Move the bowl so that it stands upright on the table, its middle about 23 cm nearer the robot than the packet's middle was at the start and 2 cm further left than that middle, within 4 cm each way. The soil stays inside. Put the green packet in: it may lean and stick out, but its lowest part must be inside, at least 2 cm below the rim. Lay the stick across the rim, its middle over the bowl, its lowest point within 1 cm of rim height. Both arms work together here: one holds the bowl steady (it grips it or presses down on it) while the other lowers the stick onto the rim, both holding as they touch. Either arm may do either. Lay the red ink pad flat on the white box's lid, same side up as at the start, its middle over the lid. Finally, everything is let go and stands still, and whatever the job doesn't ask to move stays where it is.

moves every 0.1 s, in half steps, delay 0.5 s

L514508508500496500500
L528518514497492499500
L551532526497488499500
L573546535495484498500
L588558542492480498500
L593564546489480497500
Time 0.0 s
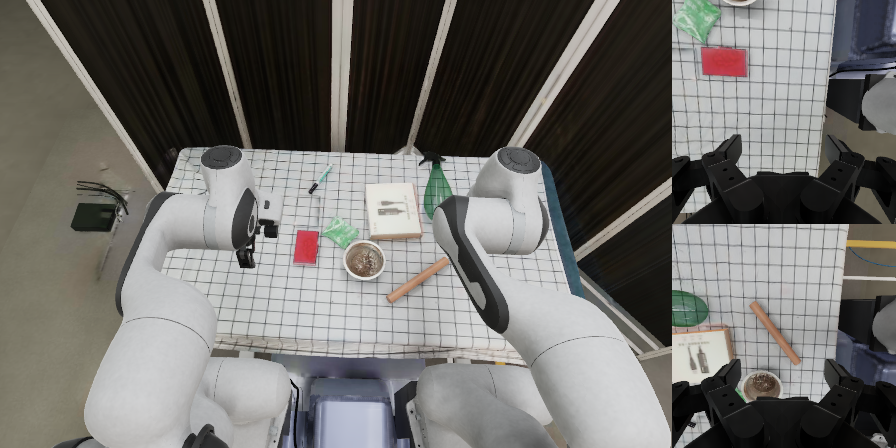C561 R580709354500600502498502400085e576626234 L455715351501600495499495400085e452625237

L594564548488478495500
L593560551490478494500
L572548542491482496500
L572546542491482496460
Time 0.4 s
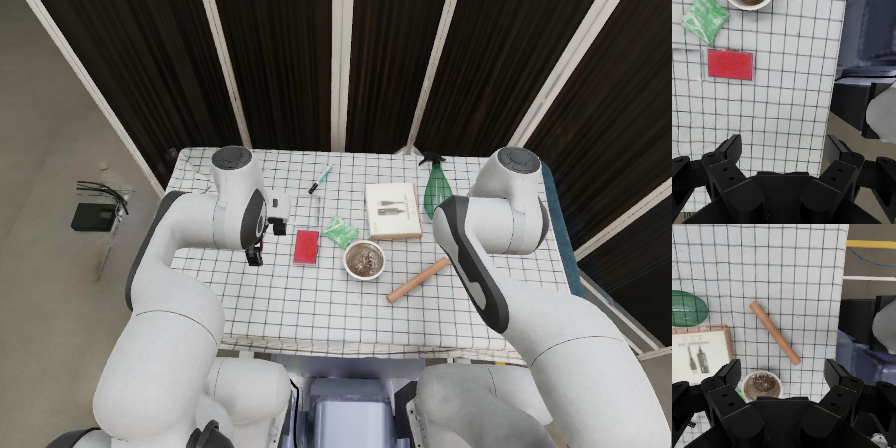C561 R580709354500600502498502400085e576626234 L462718354500600497505497400085e453624241

L576548542491482496460
L587552545492480493462
L574546538493484495478
L577550539491482496494
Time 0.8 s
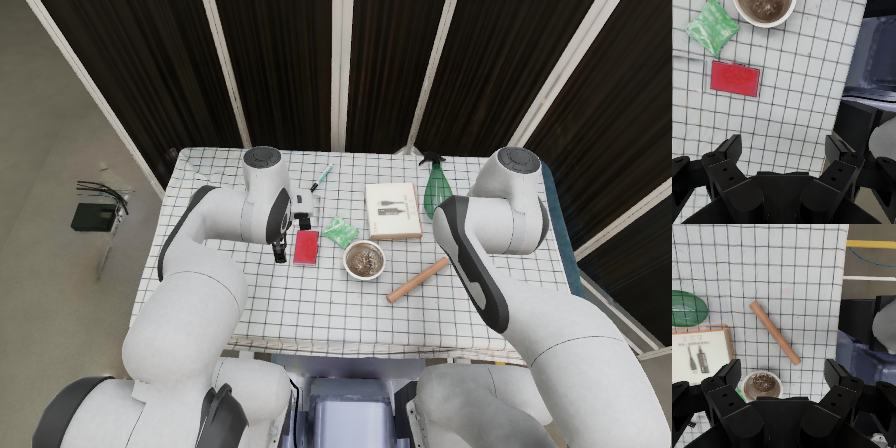C561 R580709354500600502498502400085e576626234 L473725360501600494515494401085e454620252

L580552540490480494500
L589556544490478494500
L576548537492484493500
L579552538493482495500
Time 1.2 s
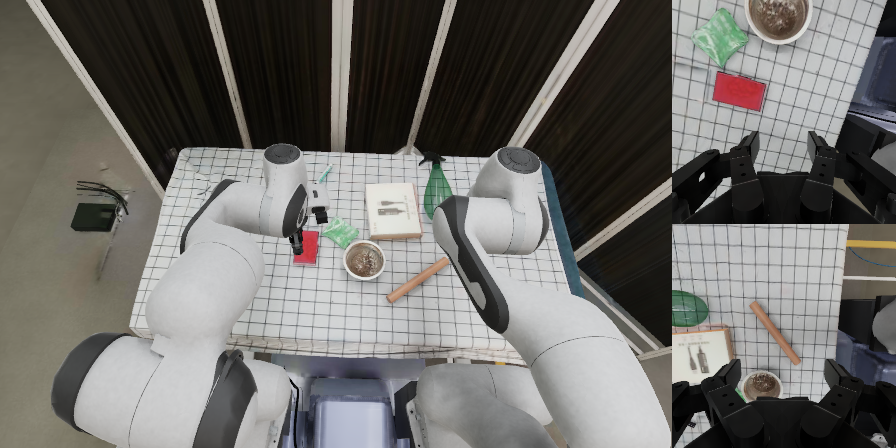C561 R580709354500600502498502400085e576626234 L482730365502600493522493403044e456618263

L580552540493480495500
L588556542491478496500
L575548536491484496500
L577552539491484496500
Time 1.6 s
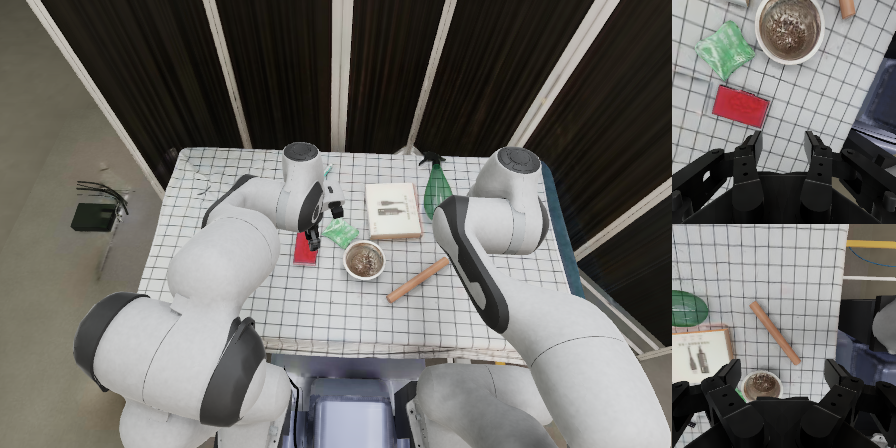C561 R580709354500600502498502400085e576626234 L492736370503600491530490405044e458618274

L578556541491482496500
L583560545492480498500
L569552537494484497500
L561560535495486498500
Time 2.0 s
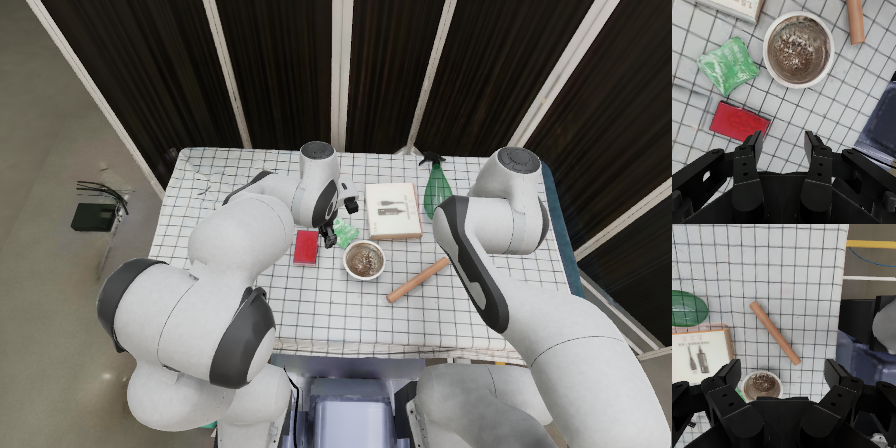C561 R580709354500600502498502400085e576626234 L501741374505599489538488408044e460619285

L549564530496488500500
L541566527496490500500
L536562523497492502500
L531556522498494504500
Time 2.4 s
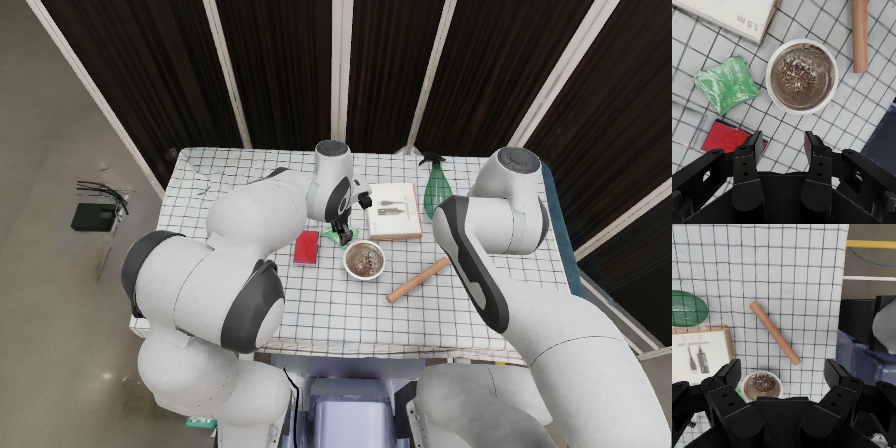C561 R580709354500600502498502400085e576626234 L511747379508599487545485412044e462622295

L524546518498496504500
L518540515
L512536514
L507536512
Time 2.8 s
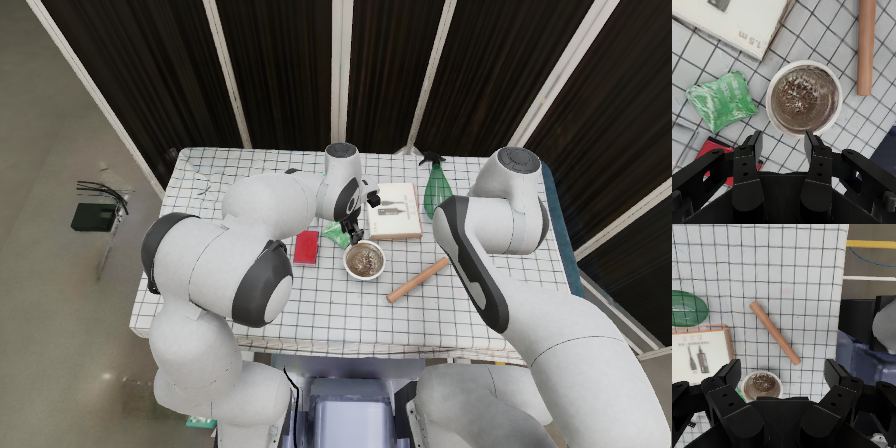C561 R580709354500600502498502400085e576626234 L517754382511598486549483415044e464625304

L506536510
L506536510
L506536510
L505530509
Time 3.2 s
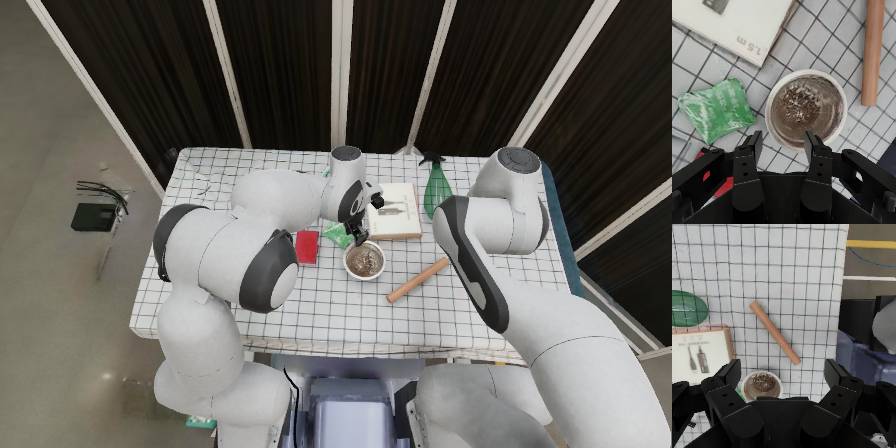C561 R580709354500600502498502400085e576626234 L520758383511598485550482416044e465628308

L505526509
L505520509
L503518510
L503518510
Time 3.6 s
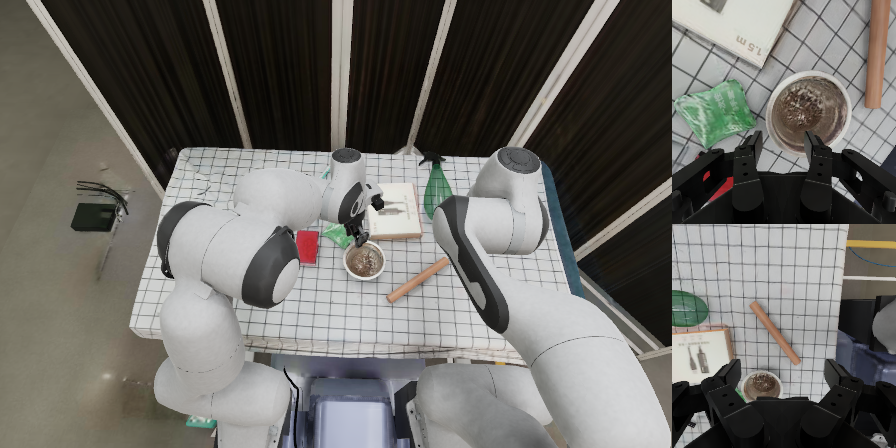C561 R580709354500600502498502400085e576626234 L520761383511598485550482416044e465629310

L503518510
L502518508
L502518508
L502518508
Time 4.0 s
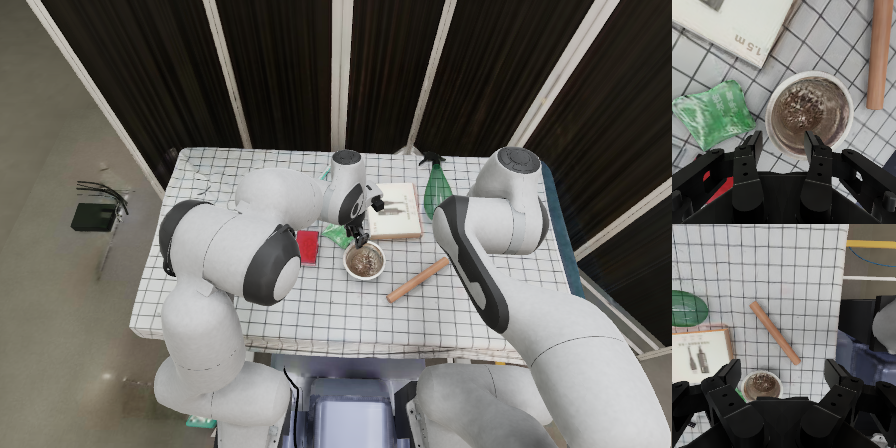C561 R580709354500600502498502400085e576626234 L520762383511598485550481416044e466629311

L502518508
L502518508
L502518508
L504514507
L503508505
L500502504
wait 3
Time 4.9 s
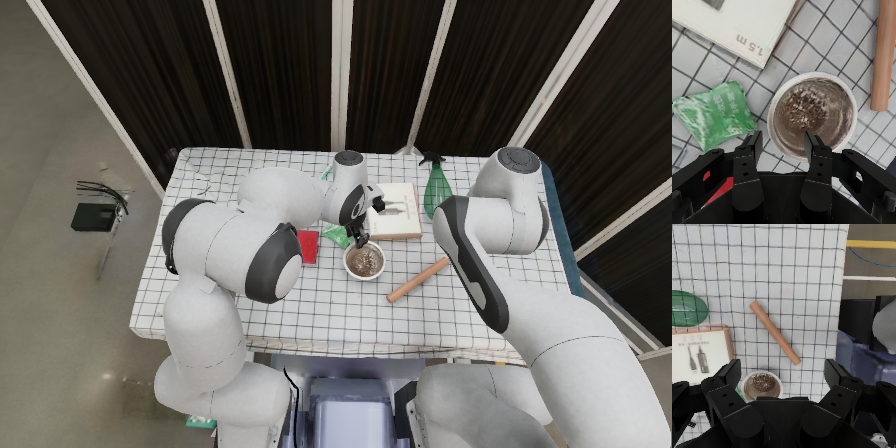C561 R580709354500600502498502400085e576626234 L521764384509598485551482416044e466630312

hold
hold
hold
hold
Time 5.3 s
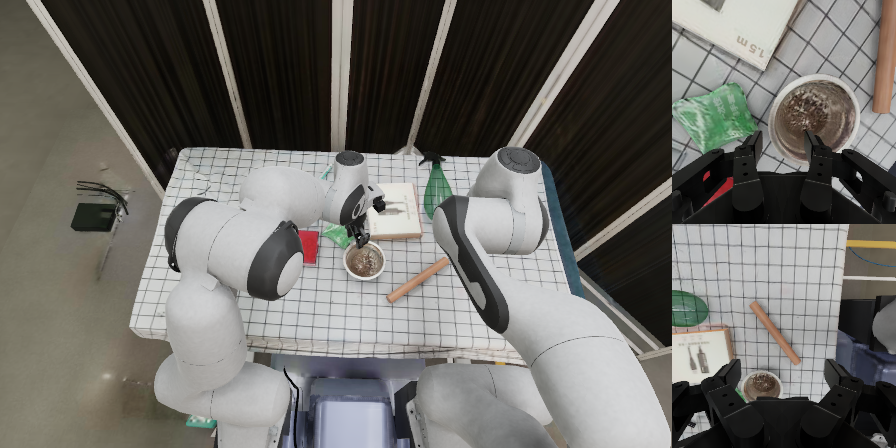C561 R580709354500600502498502400085e576626234 L521764384509598485551482416044e466631313

L503504505
L508508514
L508522514
L509536511
L507536508
L506538506
L506532506
L504528507
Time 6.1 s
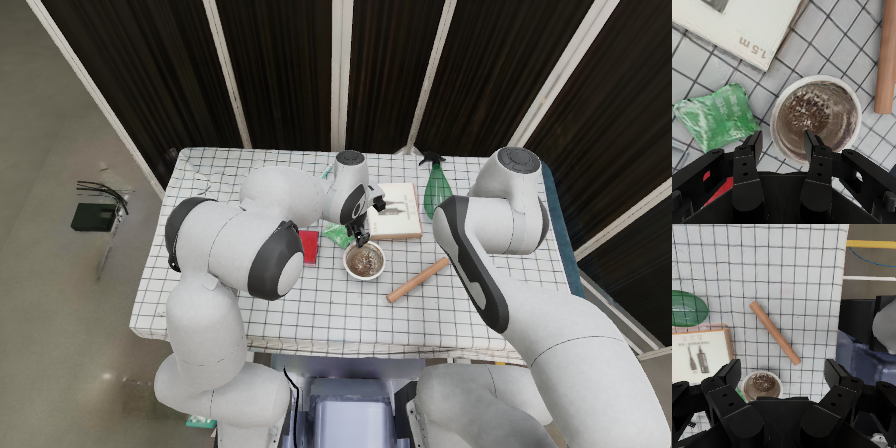C561 R580709354500600502498502400085e576626234 L521764385509599486551483416044e467631314

L503524505
L503522505
L503522505
L505522504
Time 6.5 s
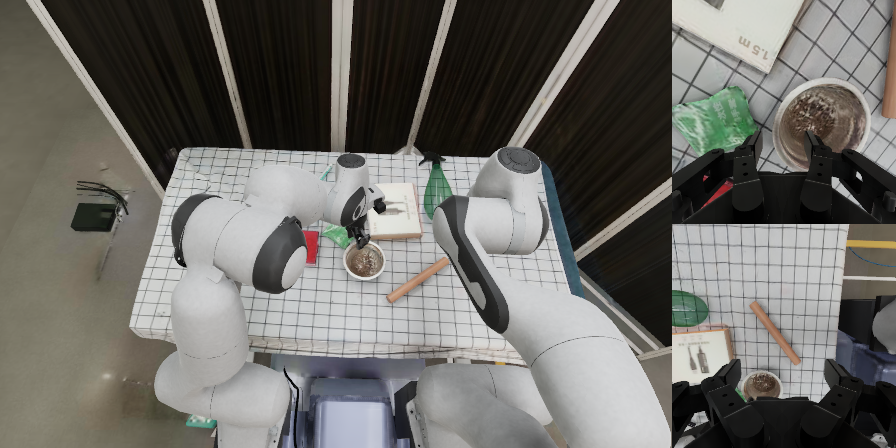C561 R580709354500600502498502400085e576626234 L521769386509598485551483416044e468633317

L505518504
L505512504
L503508505
L503504505
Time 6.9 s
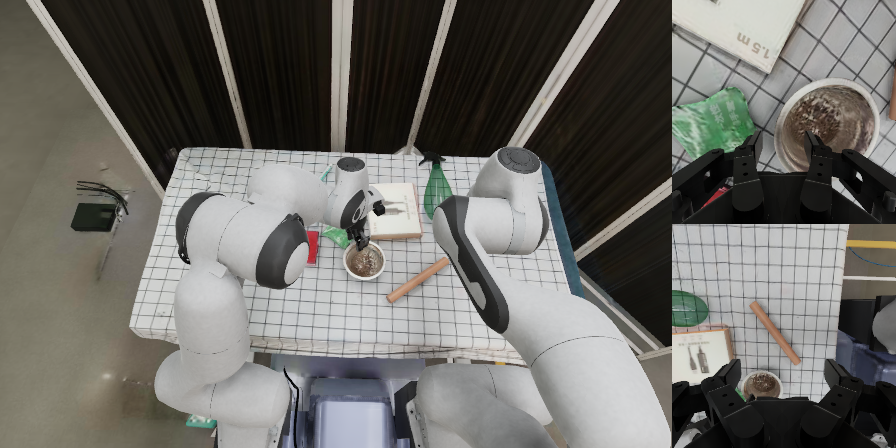C561 R580709354500600502498502400085e576626234 L521773386509598485551482416044e468635319

L503502505
L503502505
L503502505
L502502503
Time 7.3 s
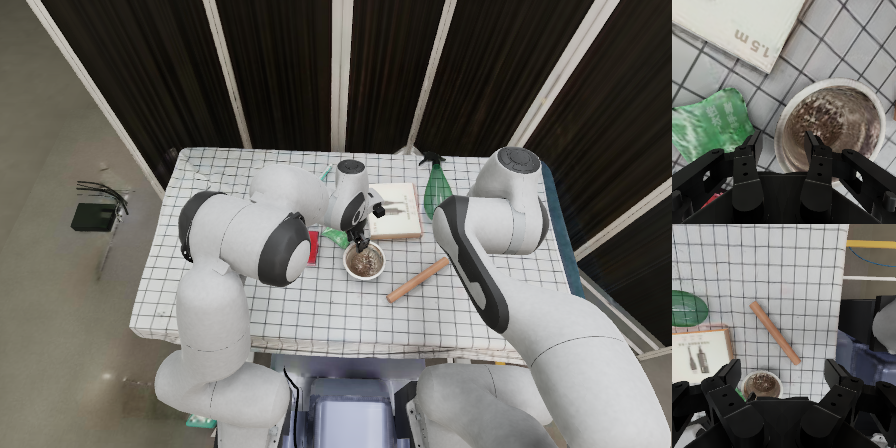C561 R580709354500600502498502400085e576626234 L522775386509598485551482416044e468636320

L502504503
L501502502500498500460
L500502500500498500460
L500500500500500500460
L500500500500500500475
L500500500500500500489
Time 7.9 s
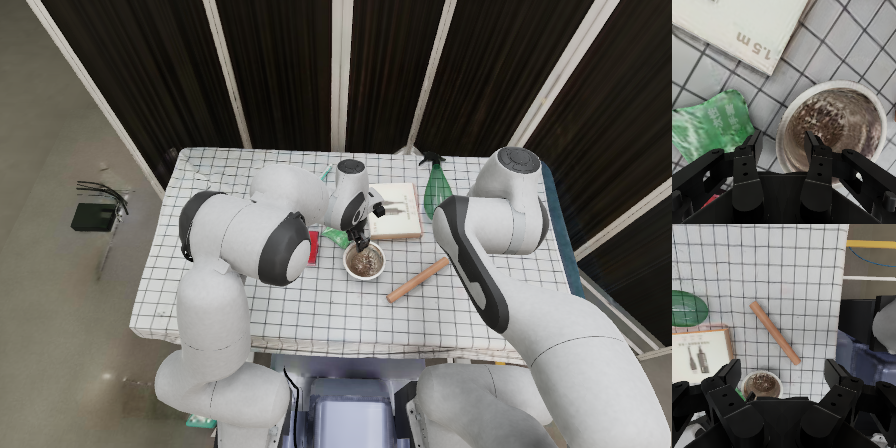C561 R580709354500600502498502400085e576626234 L522775386509598485551483416044e469636320

L500500500500500500489
L500500500500500500489
hold
L499484498
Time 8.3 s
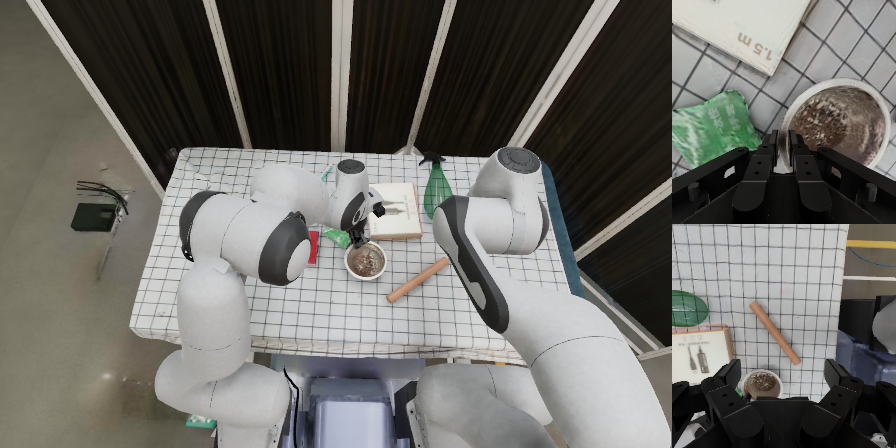C561 R580709354500600502498502400085e576626234 L522775386509598485551483416011e469636321

L498468497
L479460475
L461454451
L457454444
L439460424
L430464413
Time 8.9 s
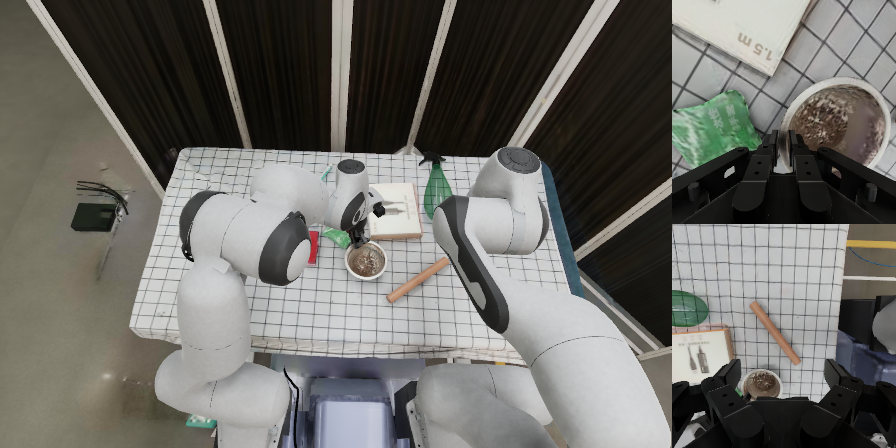C561 R580709354500600502498502400085e576626234 L522775387509599485551483416011e468636320

L438470418
L436474412
L434476408501502493490
L445478419501502493490
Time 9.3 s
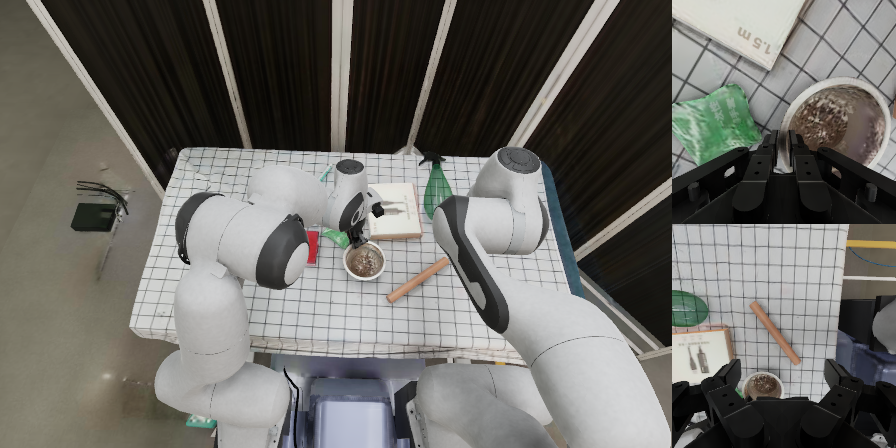C561 R580709354500600502498502400085e576626234 L519772384508599486552484416011e467633317

L441478416501502493490
L443476420502502495490
L447476422502502495490
L458478439
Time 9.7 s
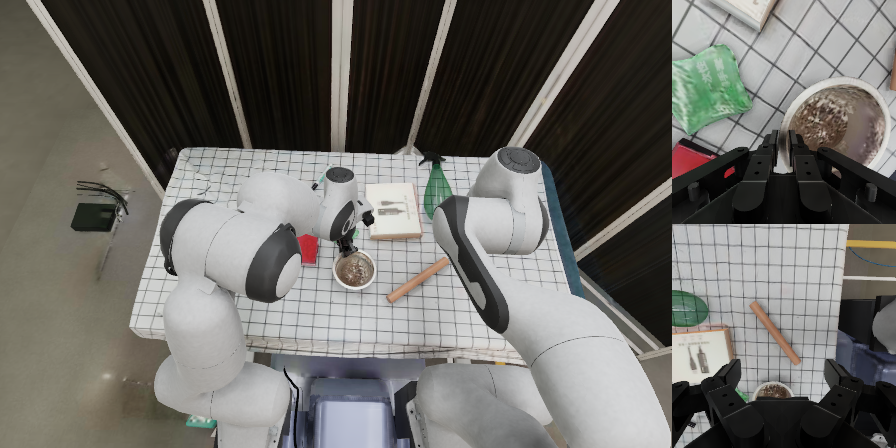C561 R580709354500600502498502400085e576626234 L511771375507599485552484416011e465629310

L465488446
L472496454502500495490
L474504457502500495490
L476506461502500495490
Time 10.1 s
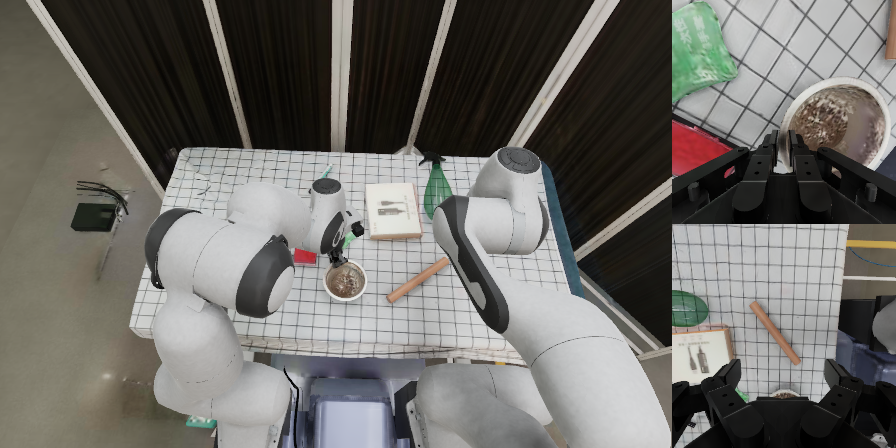C561 R580709354500600502498502400085e576626234 L504771366507599484552483416011e463625304

L479502466502502495490
L484502472502502495490
L487502477501502493490
L491502480501500493490
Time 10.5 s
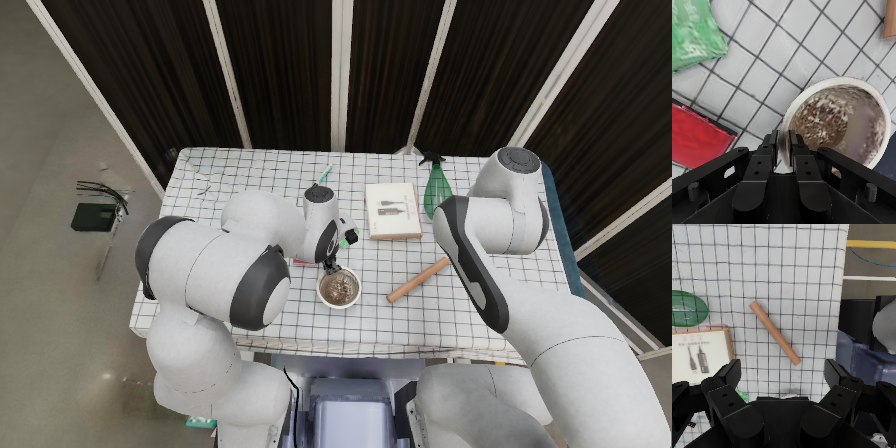C561 R580709354500600502498502400085e576626234 L500772362507599485552484416011e462624301

L492506482499500494490
L492510482
L493510483
L493508483
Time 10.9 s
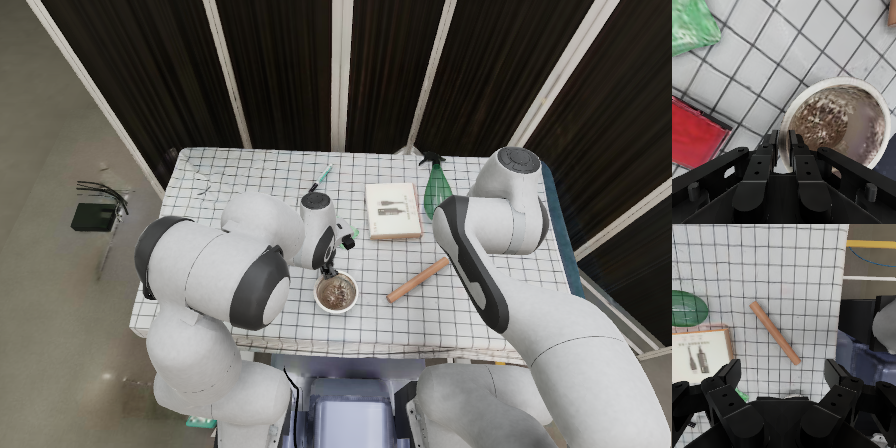C561 R580709354500600502498502400085e576626234 L499774360507599485552484416011e462624301

L494508485
L494506485
L494506485
L494506485
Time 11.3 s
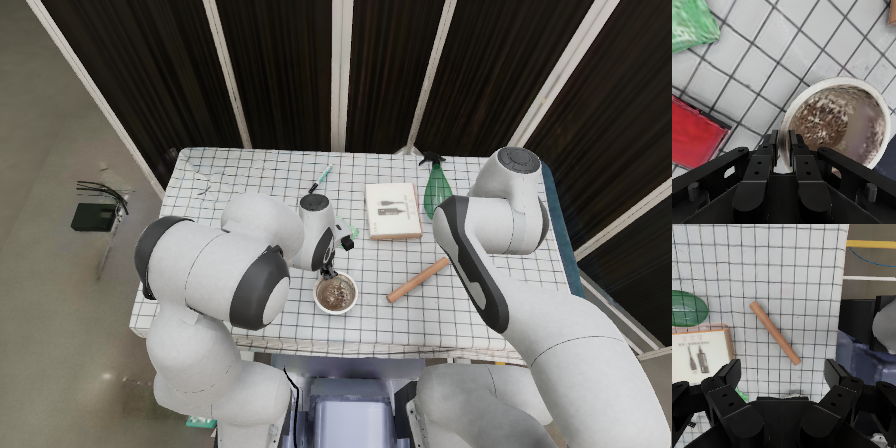C561 R580709354500600502498502400085e576626234 L498774359507599486552484416011e462624301

L494506485
L494506485
L494506485
L495504487
L496502489
L498502488
L498502488
